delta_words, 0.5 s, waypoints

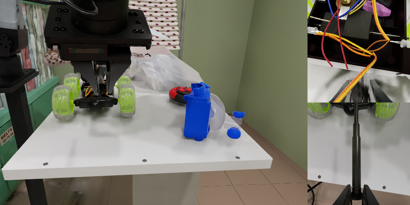R -67 80 278, -13 89 44, 97 1 25, 14. L -154 181 562, 25 71 -66, -93 0 -36, 21. Camera 195, 1 36 93, 100 -3 0

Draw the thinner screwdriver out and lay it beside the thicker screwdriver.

R close 14 L right 0 tipaway 0 close 21
